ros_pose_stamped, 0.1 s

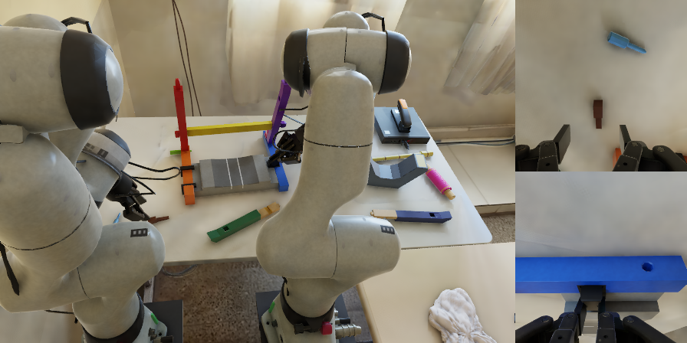R 507 -219 50, -6 71 -71, -100 -8 0, 17. L 319 183 70, 9 -37 -93, 97 24 0, 58. Camera -317 -1 922, 66 -13 -74, -12 -99 7
right_pose: {position: {x: 0.5070, y: -0.2192, z: 0.0502}, orientation: {x: -0.677, y: 0.628, z: 0.282, w: 0.259}}
right_gripper: {position: 0.0168}
left_pose: {position: {x: 0.3189, y: 0.1829, z: 0.0699}, orientation: {x: 0.605, y: 0.773, z: -0.120, w: 0.152}}
left_gripper: {position: 0.0576}

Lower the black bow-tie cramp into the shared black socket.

right_pose: {position: {x: 0.5070, y: -0.2192, z: 0.0415}, orientation: {x: -0.675, y: 0.630, z: 0.281, w: 0.260}}
right_gripper: {position: 0.0000}
left_pose: {position: {x: 0.3189, y: 0.1827, z: 0.0700}, orientation: {x: 0.605, y: 0.773, z: -0.119, w: 0.152}}
left_gripper: {position: 0.0580}
